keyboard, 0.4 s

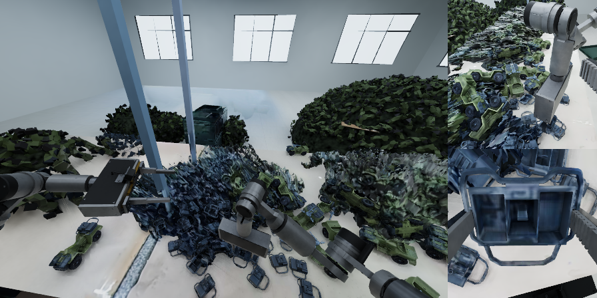R 82 643 285, 7 99 11, 92 -2 -39, 65. L -155 322 315, 98 15 14, 12 11 -99, 92. Base. Camera 787, 1 53 85, 100 -1 0

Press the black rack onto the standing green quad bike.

R> x41 L> d10 r32 s33 i5 e3 l5
